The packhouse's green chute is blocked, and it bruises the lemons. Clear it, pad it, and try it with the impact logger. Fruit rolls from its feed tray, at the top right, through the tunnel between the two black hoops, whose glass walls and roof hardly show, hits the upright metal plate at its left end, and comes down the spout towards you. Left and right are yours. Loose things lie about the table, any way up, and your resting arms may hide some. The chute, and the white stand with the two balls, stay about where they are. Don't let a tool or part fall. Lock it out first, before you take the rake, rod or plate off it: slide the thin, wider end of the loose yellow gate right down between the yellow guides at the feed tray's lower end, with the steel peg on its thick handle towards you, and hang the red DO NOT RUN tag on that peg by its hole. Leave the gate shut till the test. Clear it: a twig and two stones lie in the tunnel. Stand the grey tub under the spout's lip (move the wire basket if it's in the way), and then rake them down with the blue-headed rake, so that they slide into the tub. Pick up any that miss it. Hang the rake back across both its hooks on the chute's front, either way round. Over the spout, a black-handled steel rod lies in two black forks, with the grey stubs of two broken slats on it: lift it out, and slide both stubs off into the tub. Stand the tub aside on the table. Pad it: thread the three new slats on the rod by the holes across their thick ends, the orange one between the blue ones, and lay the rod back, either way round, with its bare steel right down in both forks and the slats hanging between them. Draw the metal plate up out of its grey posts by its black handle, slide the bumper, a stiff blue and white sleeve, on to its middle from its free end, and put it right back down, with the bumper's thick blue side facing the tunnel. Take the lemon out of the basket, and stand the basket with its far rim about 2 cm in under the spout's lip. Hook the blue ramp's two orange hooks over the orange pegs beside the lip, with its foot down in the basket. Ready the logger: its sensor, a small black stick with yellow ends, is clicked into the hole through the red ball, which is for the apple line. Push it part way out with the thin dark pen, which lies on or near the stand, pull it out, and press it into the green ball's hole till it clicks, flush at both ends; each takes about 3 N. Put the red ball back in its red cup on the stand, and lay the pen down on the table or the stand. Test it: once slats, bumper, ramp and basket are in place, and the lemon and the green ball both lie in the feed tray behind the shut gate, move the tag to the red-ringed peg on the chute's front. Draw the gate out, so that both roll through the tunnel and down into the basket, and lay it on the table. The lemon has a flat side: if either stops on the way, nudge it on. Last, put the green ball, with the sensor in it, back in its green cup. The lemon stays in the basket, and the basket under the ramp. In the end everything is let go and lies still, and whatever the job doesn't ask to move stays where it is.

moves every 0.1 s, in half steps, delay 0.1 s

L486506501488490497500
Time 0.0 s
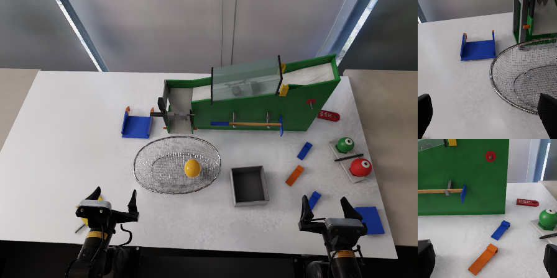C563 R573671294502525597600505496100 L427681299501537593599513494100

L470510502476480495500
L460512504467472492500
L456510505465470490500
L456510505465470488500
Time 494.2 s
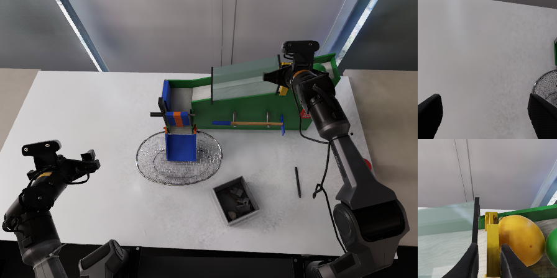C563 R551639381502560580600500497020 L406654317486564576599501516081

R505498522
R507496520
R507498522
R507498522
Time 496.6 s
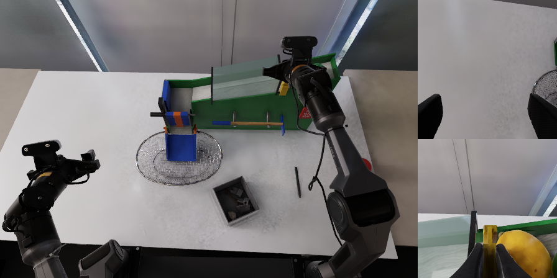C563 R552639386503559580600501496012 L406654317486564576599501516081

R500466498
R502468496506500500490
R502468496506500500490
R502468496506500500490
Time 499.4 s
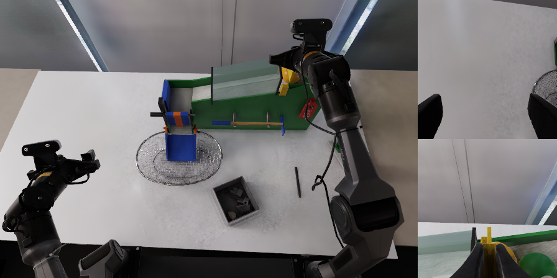C563 R554622377503556583600501496012 L406654317486564576599501516081

R496508432
R494514436501502514490
R492522430505504524490
R490522432508504528490
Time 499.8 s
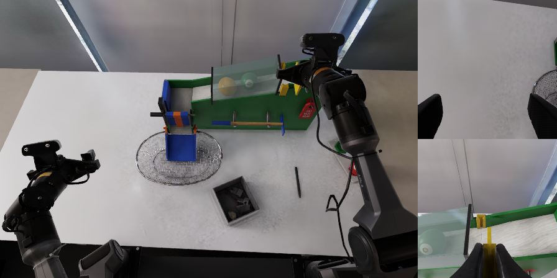C563 R556623364501555584600507494012 L406654317486564576599501516081

R486526431508504534490
R484532427508504538490
R484532439506504534490
R486536441506504534490
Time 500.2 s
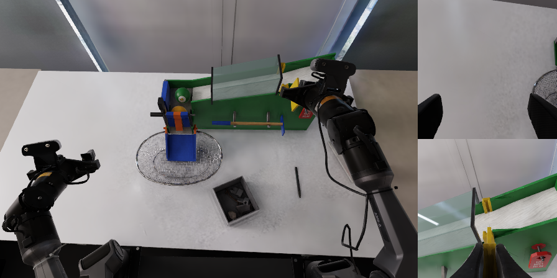C563 R556626353495550586597522492012 L406654317486564576599501516081

R490542436506504536490
R490544438506504534490
R490550440504506536490
R493556442504506538490
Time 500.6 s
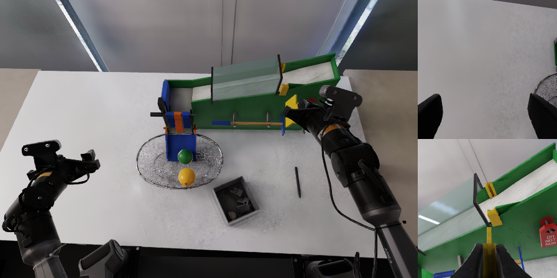C563 R556632343490544589591540491012 L406654317486564576599501517081

R491554450502506534490
R488562459500504536490
R484570463498504540490
R484560471498504532490
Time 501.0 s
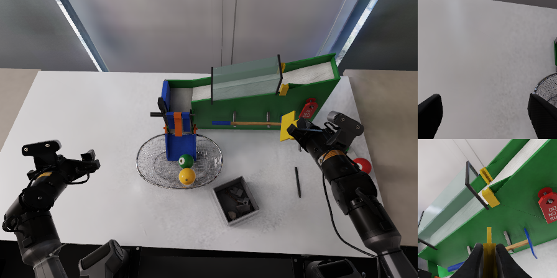C563 R556641335485540591582557488012 L406654317486564576599501517081

R483566479496506536490
R481574485492506539490
R481566491494504532490
R478572497490506533490
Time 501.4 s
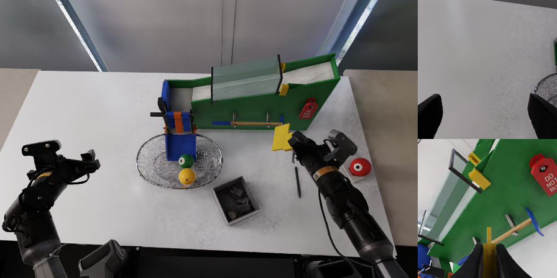C563 R556651331482538591568571484012 L406654317486564576599501516081

R474582506486508537490
R478576505486506531490
R479580511484506529490
R475584518482506529490
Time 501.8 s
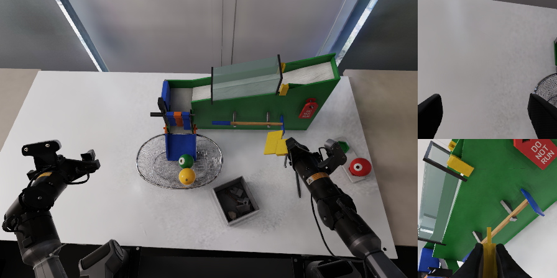C563 R554661332480538590553582477012 L406654317486564576599501516081

R473580518482506527490
R473586518482506527490
R475592518480508527490
R477594517480510529490
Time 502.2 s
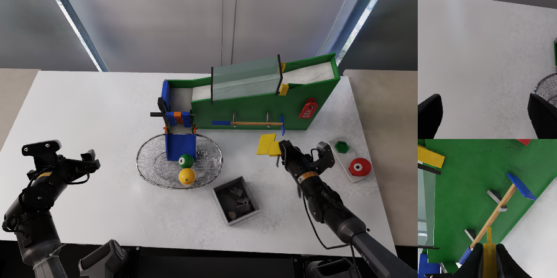C563 R551674336478541588539587469012 L406654317486564576599501517081

R479598513478510529490
R481600509478512527490
R482602505478512527490
R484576499483508517490
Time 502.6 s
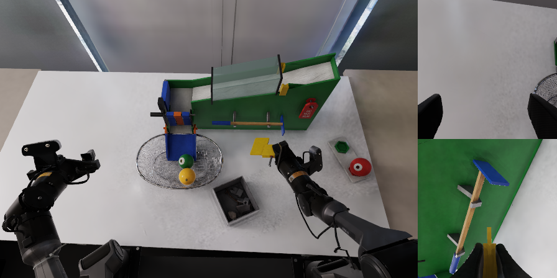C563 R549688339478546586523588459012 L406654317486564576599501517081

R490568495487508515490
R492564492487506511490
R491566490487506511490
R491562488487504509490
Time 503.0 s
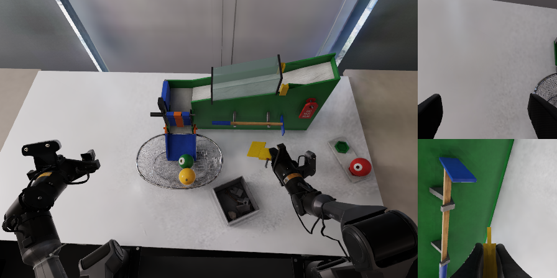C563 R549696340478548585515588454012 L406654317486564576599501517081

R491556488488504507490
R493546488490502507490
R493542488490502503490
R493540488492500502490
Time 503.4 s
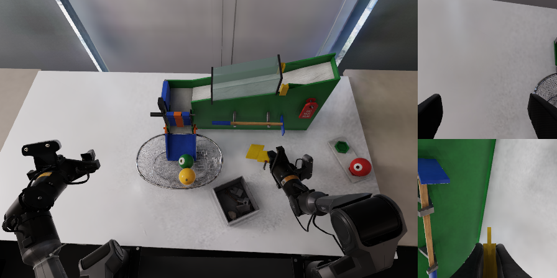C563 R549701340478549585510587452012 L406654317486564576599501517081

R495540488492500500490
R493538488492498500490
R493538486492498498490
R493534486492498498490
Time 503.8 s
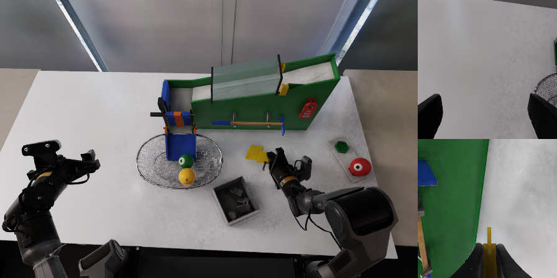C563 R549704340479549585510587452012 L406654317486564576599501517081

R493530486492498498490
R493526486492498498490
R493524486492498498540
R493522486492498498540
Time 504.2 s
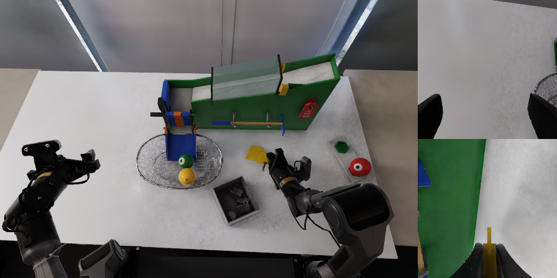C563 R549704340479548585510587453021 L406654317486564576599501517081

R493524486492498498540
R495520486492498498534
R499516490494500500519
R502510494496500500507
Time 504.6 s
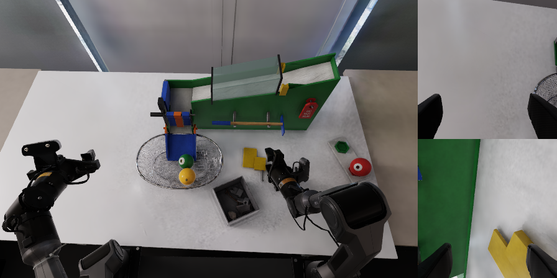C563 R548706339478550584511586451074 L406654317486564576599501517081

R502508496
hold
hold
hold
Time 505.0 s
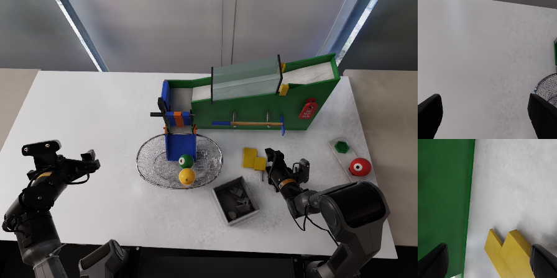C563 R548707338478552583510586449075 L406654317486564576599501517081

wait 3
R503496484
R506492468
R511466451
R513434447
R484414461504490500500
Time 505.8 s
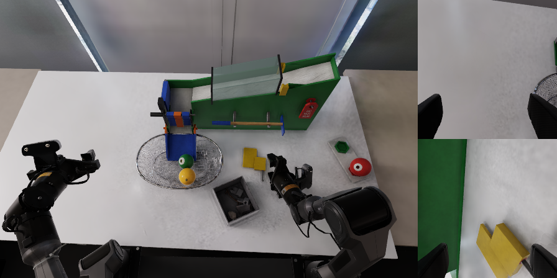C563 R549702330477552582511586449075 L406654317486564576599501517081

R452412473500480496500
R431430488497472490500
R422442499497468488500
R424450507499468490500
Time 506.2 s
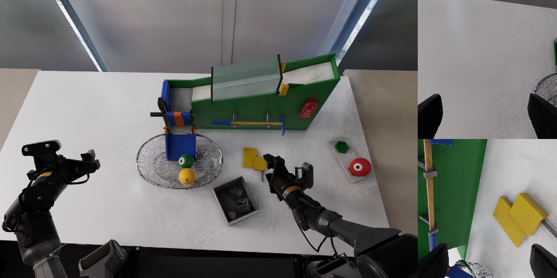C563 R541693327469555578519584449075 L406654317486564576599501517081

R420456507501468488500
R416458507501466484500
R426462506501472486500
R426466506499470482500
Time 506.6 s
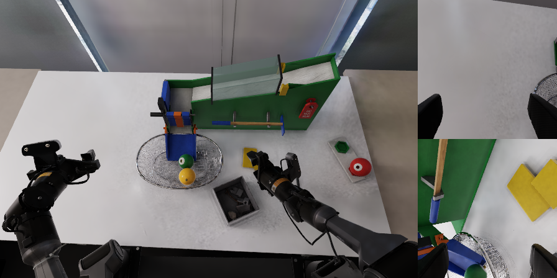C563 R528689328460559570534581452075 L406654317486564576599501517081

R420470505499468478500
R434478506499474480500
R430486504499476476500
R424492505498474472500
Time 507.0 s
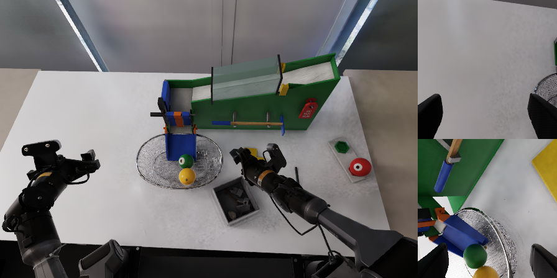C563 R516686329456565562549575456075 L406654317486564576599501517081

R438492504499478476500
R434494504500480474500
R428496504500480470500
R440494508501484476500
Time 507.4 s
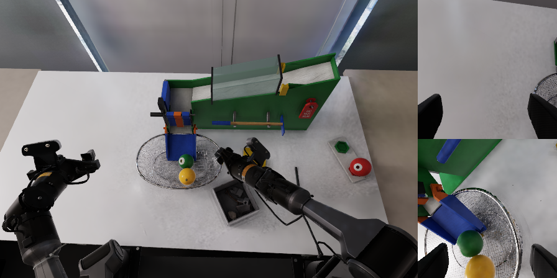C563 R504686329458573555566566463075 L406654317486564576599501517081

R438498508502482474500
R430504508502482470500
R442504507502486474500
R440508506504486472500
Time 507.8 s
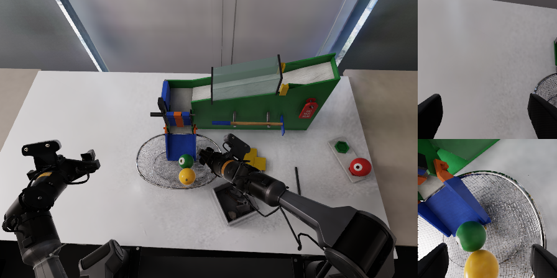C563 R492688329464579550578555470075 L406654317486564576599501517081

R440512506504486472500
R442512507506488472500
R462504506505492480500
R470502506505494484500
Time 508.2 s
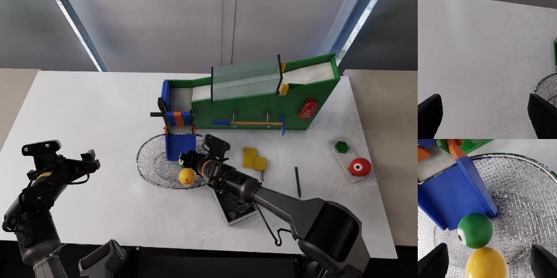C563 R483692329472583549587543476075 L406654317486564576599501517081

R472502504505494486500
R472504506505494486500
R474502504505496488500
R478498503505496490500
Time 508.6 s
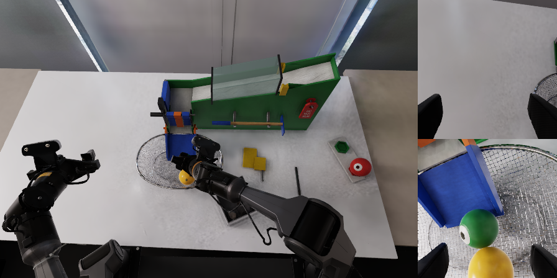C563 R479695330477584549590537478075 L406654317486564576599501517081

R482496505505496490500
R482494505506498492500
R482494505504498492500
R482494505504498492500
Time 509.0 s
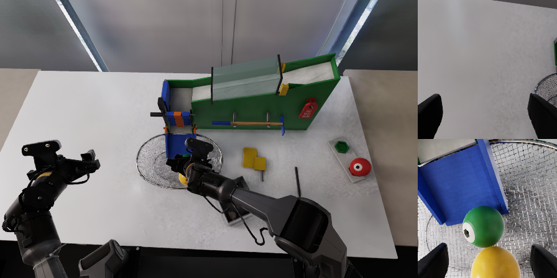C563 R476696330481584550592533481075 L406654317486564576599501517081

R488492505504498494500
R494490504
R498488504
R498486506
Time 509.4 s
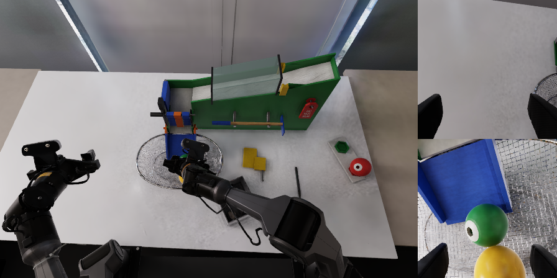C563 R475697330482585550593531481075 L406654317486564576599501517081

R498486506
R498486504
R498490504
R498492502
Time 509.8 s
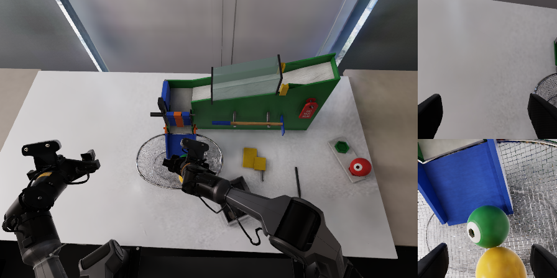C563 R475696330483584551594530482075 L406654317486564576599501517081

R498494502
hold
hold
hold
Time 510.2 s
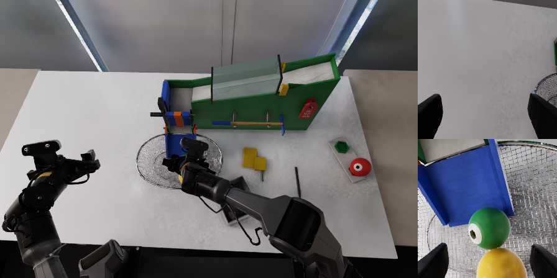C563 R475695330483584551594530482075 L406654317486564576599501517081

hold
R495524514
R492542529
R490546529
R490544531
R492538531
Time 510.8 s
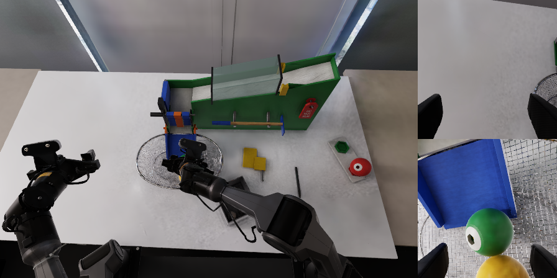C563 R473702333484585551594528483075 L406654317486564576599501517081

R492532531500504506500
R494528526500504506500
R495520520500502506500
R495516518
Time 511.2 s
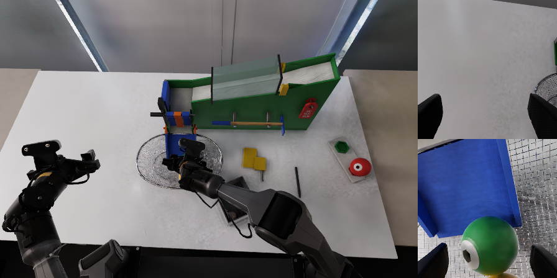C563 R472707336483585551594529483075 L406654317486564576599501517081

R495514518
R495516518
R497518518
R497518518
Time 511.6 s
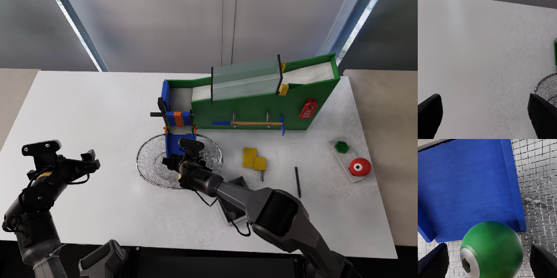C563 R472709337483584551594529484075 L406654317486564576599501517081

R497512516
R499506514
R501502510
R501502510
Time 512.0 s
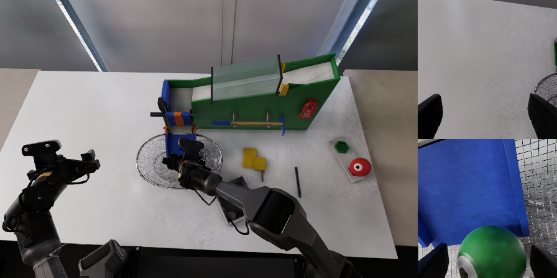C563 R471710338483584551594529484075 L406654317486564576599501517081

R500502508
R500502508500504504470
R500502508500504504470
R500502504500502502483
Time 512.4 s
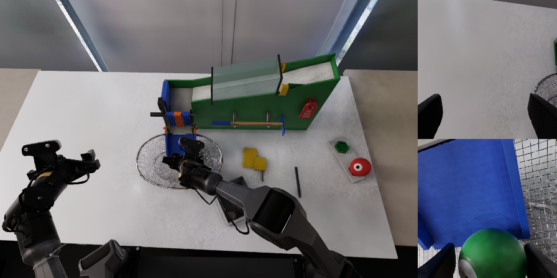C563 R471710339482584551594530483055 L406654317486564576599501517081

R500502502500500500490
R500502502500500500490
R500502502500500500490
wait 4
R502470500
R502440498
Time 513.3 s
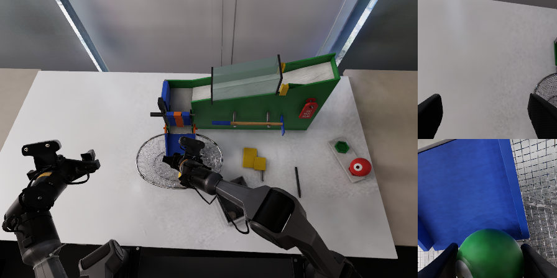C563 R471710339482584551593531482056 L406654317486564576599501517081

R506416498
R506394496
R529400488
R553416481500500500490
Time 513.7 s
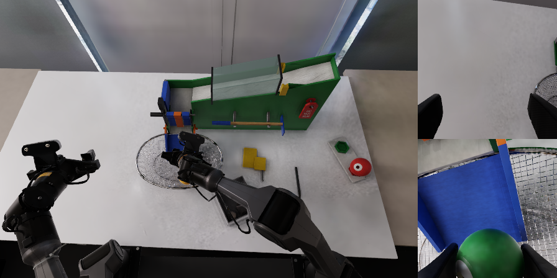C563 R472699339483584551594530482056 L406654317486564576599501517081

R567436478
R579456475498504496490
R585466473498504494490
R586470471498502494490
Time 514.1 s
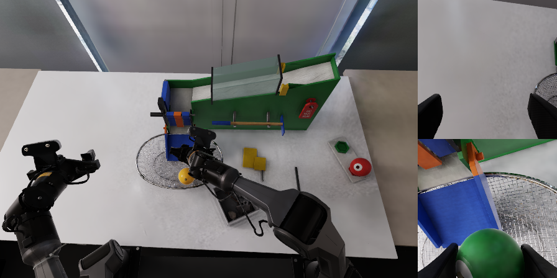C563 R484692337485585551594529480056 L406654317486564576599501517081

R563474476
R563474480500500498490
R567474482500500500490
R579474481498500498490
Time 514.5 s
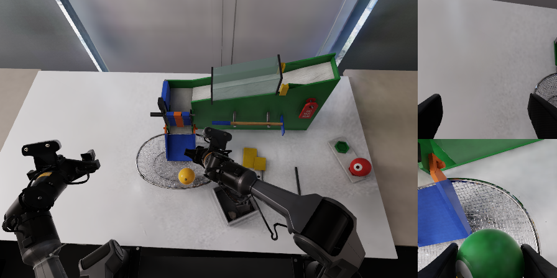C563 R496689334488586550594526478056 L406654317486564576599501517081

R559476484
R559480488500500500490
R567484488500500500490
R581488489498502498490
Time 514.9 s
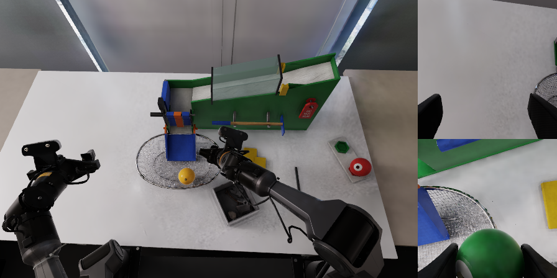C563 R508688334491587549594524476056 L406654317486564576599501517081

R562488492
R560490494500500498490
R568492498500500498490
R580494499
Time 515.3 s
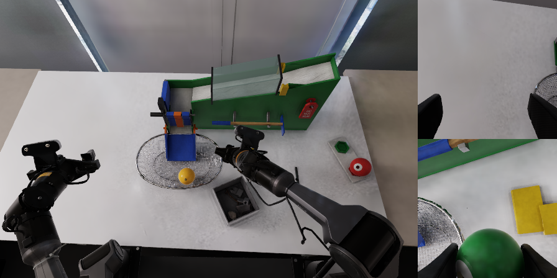C563 R522688334494588548594521473056 L406654317486564576599501517081

R560492498500500498490
R558494501
R562496504500500498490
R577500507500500498490
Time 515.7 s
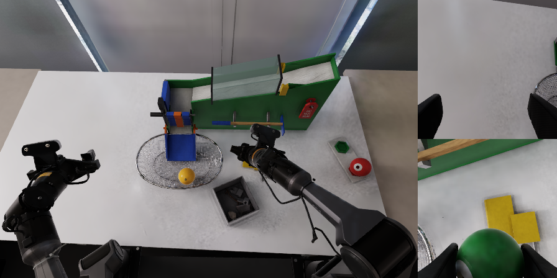C563 R532688335496588547594519472056 L406654317486564576599501517081

R558498503
R556498505500500498490
R561500508500500498490
R575502512500502498490
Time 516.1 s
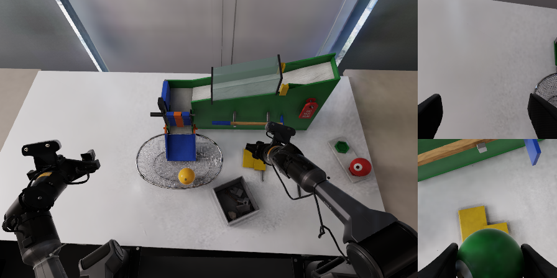C563 R544690337499589546594517469056 L406654317486564576599501517081

R556500507
R555500507500500498490
R561502508500500498490
R573504512500500496490
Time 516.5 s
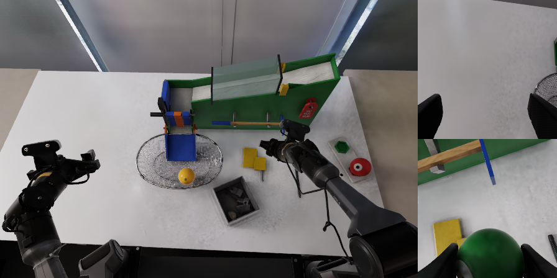C563 R555691340502589545593515467056 L406654317486564576599501517081

R555506507
R555508507498500498490
R561512510498500498490
R573512514498502496490
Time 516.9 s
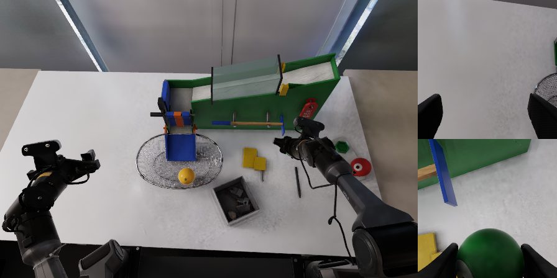C563 R567692341505590543593512466056 L406654317486564576599501517081

R553506513
R553500517502500498490
R559498520502500498490
R574500524502502496490
